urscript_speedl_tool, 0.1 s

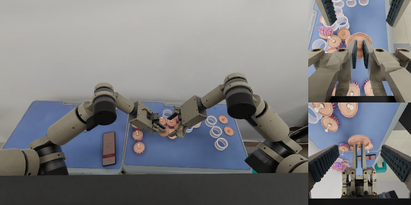R 66 559 289, -51 86 1, -1 1 -100, 71. L 36 582 291, 60 80 1, 0 1 -100, 10. Base. Head 0 53. Camera 721, 0 80 60, 100 0 0

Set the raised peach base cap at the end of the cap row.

speedl(in_tool([-0.002, 0.000, 0.045, -0.04, 0.06, -0.04]), a=5) # right
rq_move(13) # right
speedl(in_tool([0.000, 0.000, 0.000, 0.00, 0.00, 0.00]), a=5) # left
rq_move(255) # left
set_base([0.000, 0.000, 0.00])
set_head([0.00, 0.00])
